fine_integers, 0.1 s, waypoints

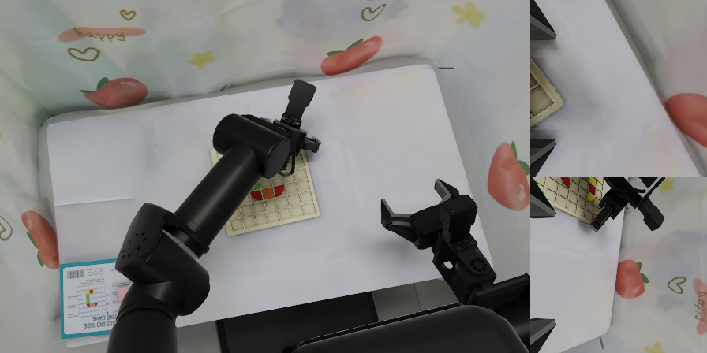R 264 -235 171, 83 10 -55, 13 -99 2, 107. L 465 -59 11, 34 -23 -91, -57 -82 0, 107. Camera 218 62 961, 16 -4 -99, -21 -98 0
26396,-23501,17118,-27229,-1885,-14618,10660,46452,-5857,1057,28201,-8846,6023,10660

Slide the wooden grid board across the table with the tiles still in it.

26396,-23501,17118,-27229,-1885,-14618,10660,46340,-5954,447,28329,-8864,5807,10660
